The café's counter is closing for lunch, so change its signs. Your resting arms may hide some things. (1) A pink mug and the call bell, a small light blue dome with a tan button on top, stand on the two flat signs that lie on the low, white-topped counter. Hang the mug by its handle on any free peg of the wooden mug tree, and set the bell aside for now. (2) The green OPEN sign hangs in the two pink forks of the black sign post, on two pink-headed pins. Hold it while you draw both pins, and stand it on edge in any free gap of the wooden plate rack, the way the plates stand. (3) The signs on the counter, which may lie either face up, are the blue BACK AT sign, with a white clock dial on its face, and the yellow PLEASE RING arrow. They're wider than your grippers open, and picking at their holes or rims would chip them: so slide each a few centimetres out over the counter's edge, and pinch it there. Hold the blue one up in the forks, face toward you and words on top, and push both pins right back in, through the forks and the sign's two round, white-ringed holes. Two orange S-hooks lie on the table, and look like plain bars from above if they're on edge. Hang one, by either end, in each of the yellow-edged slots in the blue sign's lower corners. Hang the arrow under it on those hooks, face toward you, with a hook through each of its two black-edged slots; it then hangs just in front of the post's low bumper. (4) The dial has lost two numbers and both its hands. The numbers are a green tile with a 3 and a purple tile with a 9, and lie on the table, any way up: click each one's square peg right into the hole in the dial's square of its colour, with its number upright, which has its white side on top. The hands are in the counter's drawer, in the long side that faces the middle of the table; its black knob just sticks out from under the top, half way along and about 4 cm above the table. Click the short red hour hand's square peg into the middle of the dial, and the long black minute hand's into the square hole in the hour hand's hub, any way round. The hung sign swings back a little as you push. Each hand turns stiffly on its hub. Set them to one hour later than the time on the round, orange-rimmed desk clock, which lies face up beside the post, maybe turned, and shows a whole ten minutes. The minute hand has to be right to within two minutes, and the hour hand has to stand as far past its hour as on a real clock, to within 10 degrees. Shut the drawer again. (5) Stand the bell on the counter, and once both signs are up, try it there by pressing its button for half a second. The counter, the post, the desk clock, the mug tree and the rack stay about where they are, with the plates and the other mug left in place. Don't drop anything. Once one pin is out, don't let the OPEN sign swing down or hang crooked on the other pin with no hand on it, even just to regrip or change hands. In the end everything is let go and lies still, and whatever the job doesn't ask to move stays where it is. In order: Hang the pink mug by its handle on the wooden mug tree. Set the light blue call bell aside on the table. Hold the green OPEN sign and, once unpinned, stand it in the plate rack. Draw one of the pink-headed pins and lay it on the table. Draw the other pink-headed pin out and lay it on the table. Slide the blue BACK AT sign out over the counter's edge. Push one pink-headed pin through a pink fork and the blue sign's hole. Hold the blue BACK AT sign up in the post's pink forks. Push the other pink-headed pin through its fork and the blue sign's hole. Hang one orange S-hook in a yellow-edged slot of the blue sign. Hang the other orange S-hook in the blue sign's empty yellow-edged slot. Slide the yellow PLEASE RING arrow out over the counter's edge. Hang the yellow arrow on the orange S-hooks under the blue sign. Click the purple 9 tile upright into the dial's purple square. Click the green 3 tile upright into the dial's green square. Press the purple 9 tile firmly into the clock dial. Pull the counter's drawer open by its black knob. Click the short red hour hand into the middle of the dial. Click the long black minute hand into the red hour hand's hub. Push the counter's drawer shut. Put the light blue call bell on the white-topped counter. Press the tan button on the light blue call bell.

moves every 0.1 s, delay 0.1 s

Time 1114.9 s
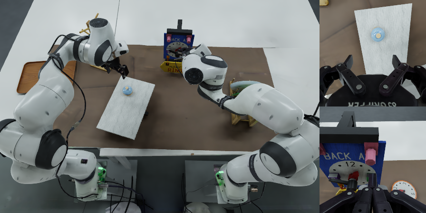C563 R539700438508549587600499491001e600646290 L443721405500600500591500459088e400647293

R498501505
R498501502
hold
R500499498
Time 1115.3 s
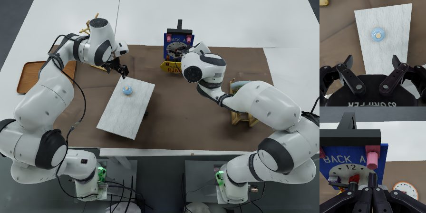C563 R538701439508549587600500491001e600646291 L443721405500600500591500459088e400647293

R501499497
R502499498
R502499498
R502499501
R502499504
R502499506
R502499507
R501500508
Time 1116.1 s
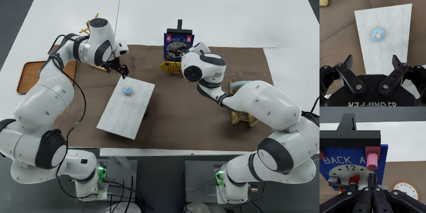C563 R538701440508549587600500491001e599646292 L443721405500600500591500459088e400647293

R500501508
R499502509
R498502509
R498502508
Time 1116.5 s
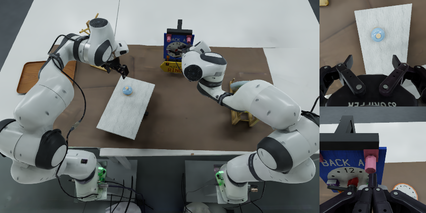C563 R539700441508549587600500491001e599646292 L443721405500600500591500459088e400647293

R498502506
R499502505
R499502504
R499502503
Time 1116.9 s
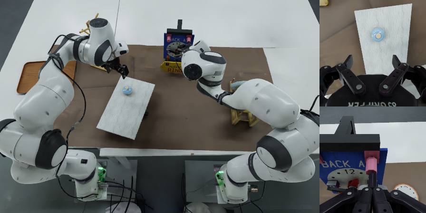C563 R539700442508549587600500491001e599646293 L443721405500600500591500459088e400647293

R500501503
hold
hold
hold
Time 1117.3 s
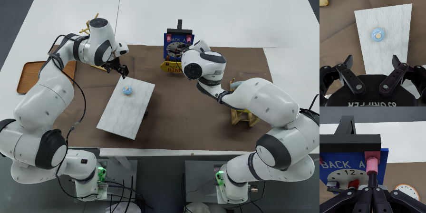C563 R538701443508549587600500491001e599647294 L443721405500600500591500459088e400647293

hold
hold
hold
hold
hold
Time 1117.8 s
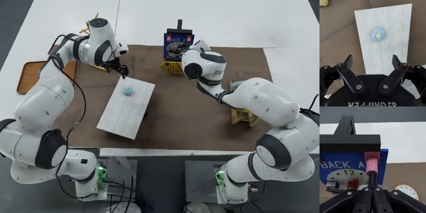C563 R539701443508549587600500491001e599647294 L443721405500600500591500459088e400647293

hold
R498500487
R497500476
R501501466497500500500
R509503459495501500500
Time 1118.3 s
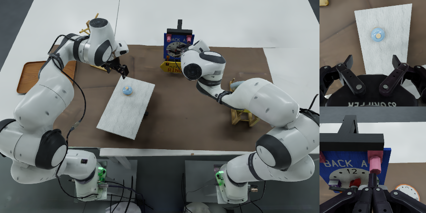C563 R537701442507549587600500493001e599647293 L443721405500600500591500459088e400647293

R526506451486500500500
R540508447480500499500
R554512440472498498540
R561515434467497499540
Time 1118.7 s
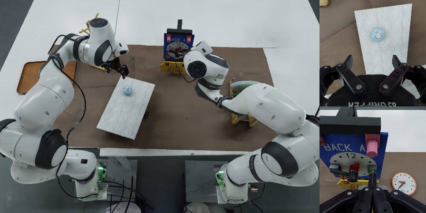C563 R540703433505561579600498495001e603646288 L443721405500600500591500459088e400647293

R563519428463496499540
R561521425461495500540
R557522424460494501540
R554522426460493501540
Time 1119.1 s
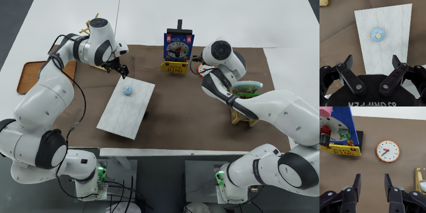C563 R559707418505585552600495499045e613647279 L443721405500600500591500459088e400647293

R546518433463493502537
R539515440466494502524
R529512449472495502512
R521509456476496502500
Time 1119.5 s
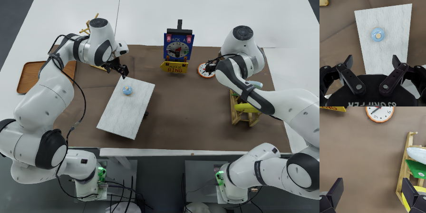C563 R576713401503598518600496506088e619648278 L443721405500600500591500459088e400647293

R509506468483497503500
R500503478489498503500
R494502485493498502500
R492502487495499502500
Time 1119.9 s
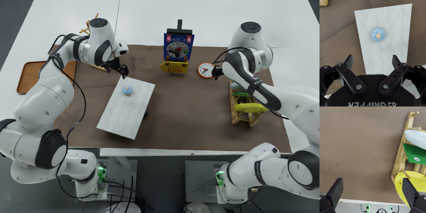C563 R582714394502600505600497509088e620649278 L443721405500600500591500459088e400647293

R492502488495499502500
R493502489495499502500
R495501491497499502500
R496500495
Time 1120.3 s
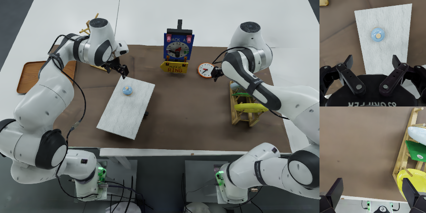C563 R580715393501600502600499510088e620648278 L443721405500600500591500459088e400647293

R498500497
R499500498
hold
hold
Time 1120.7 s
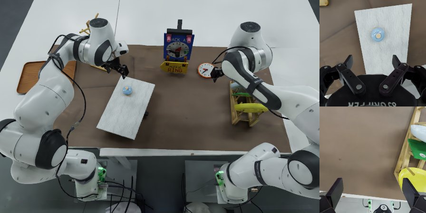C563 R580715392500600500599500510088e620648279 L443721405500600500591500459088e400647293

hold
hold
hold
hold
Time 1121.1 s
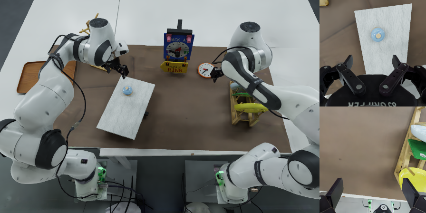C563 R579715392500600501599500510088e620648279 L443721405500600500591500459088e400647293

hold
hold
hold
hold
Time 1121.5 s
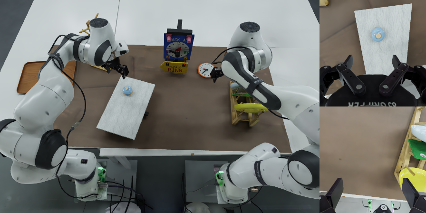C563 R579715392500600501599500510088e620648279 L443721405500600500591500459088e400647293

hold
hold
hold
hold
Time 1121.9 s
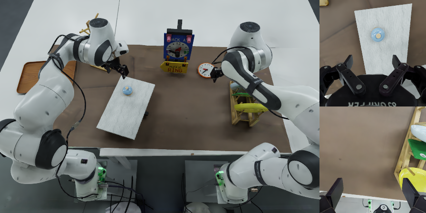C563 R579715392500600501599500510088e620648279 L443721405500600500591500459088e400647293

done
